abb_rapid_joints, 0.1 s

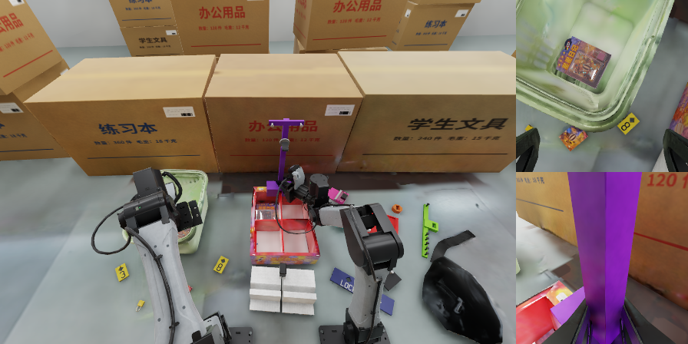R joints 10 115 59 44 -34 -5, 505 -17 147, 71 69 -17, 69 -72 -2, 25. L joints 25 73 88 -78 1 2, 248 310 274, 42 16 -89, 37 -93 1, 98. Camera -71 69 822, 68 1 -73, -1 -100 -2
T_ROB_R: MoveAbsJ [10.0,114.7,59.4,43.6,-33.6,-5.1], vmax, fine, tool0;
T_ROB_R: g_MoveTo 24.9;
T_ROB_L: MoveAbsJ [24.5,72.7,87.8,-78.3,1.4,2.2], vmax, fine, tool0;
T_ROB_L: g_MoveTo 98.2;

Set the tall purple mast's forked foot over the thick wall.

T_ROB_R: MoveAbsJ [9.9,116.6,58.4,47.0,-33.5,-6.2], vmax, fine, tool0;
T_ROB_R: g_MoveTo 6.1;
